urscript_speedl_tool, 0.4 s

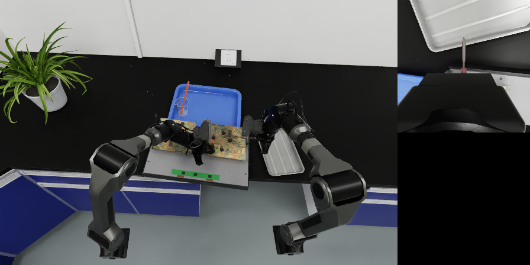R 243 740 487, -4 96 29, -15 28 -95, 6. L 59 801 463, 73 69 3, -5 0 100, 0. Camera 866, 1 82 57, 100 -1 0

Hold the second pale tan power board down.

speedl(in_tool([0.038, -0.003, 0.002, -0.02, -0.03, 0.23]), a=5) # right
rq_move(255) # right
speedl(in_tool([-0.001, 0.000, 0.001, 0.00, 0.00, 0.00]), a=5) # left
rq_move(255) # left
